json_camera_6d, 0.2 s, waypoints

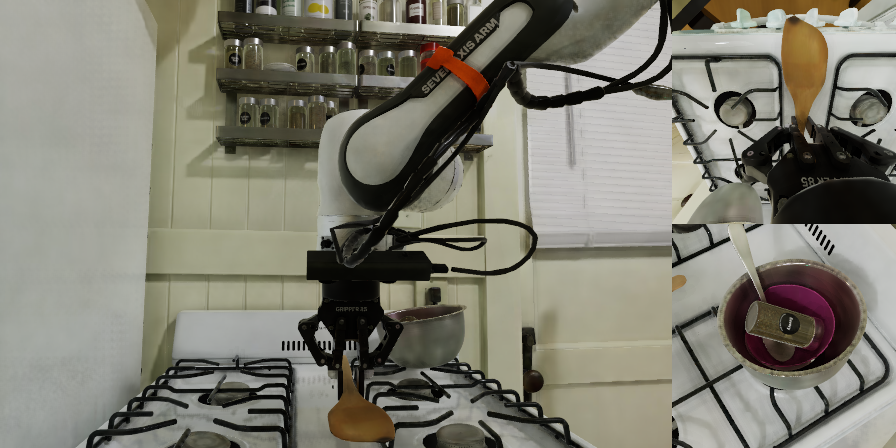R 18 208 552, -1 100 -2, -100 -1 -7, 20. Camera 209, 0 -100 9
{"arm": {"position": [0.018, 0.208, 0.552], "rotation": [0.070, -0.024, -0.997, -0.998, -0.011, -0.069], "gripper": 0.020}}

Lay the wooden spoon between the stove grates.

{"arm": {"position": [0.010, 0.225, 0.549], "rotation": [0.060, -0.092, -0.994, -0.998, -0.010, -0.059], "gripper": 0.000}}
